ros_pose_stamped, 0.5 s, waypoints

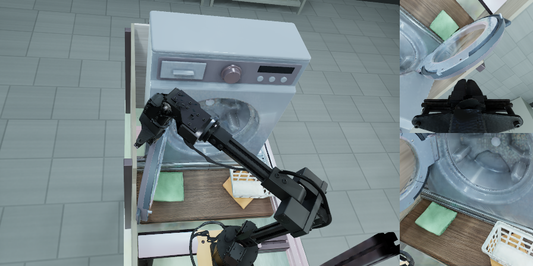R 184 204 373, 21 18 -96, -69 72 -2, 0. Camera -201 250 915, 58 -22 -79, -13 -98 18
pose: {position: {x: 0.1839, y: 0.2044, z: 0.3725}, orientation: {x: -0.369, y: 0.919, z: 0.045, w: 0.133}}
gripper: {position: 0.0000}

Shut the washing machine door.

pose: {position: {x: 0.1812, y: 0.2067, z: 0.3248}, orientation: {x: -0.373, y: 0.918, z: 0.046, w: 0.124}}
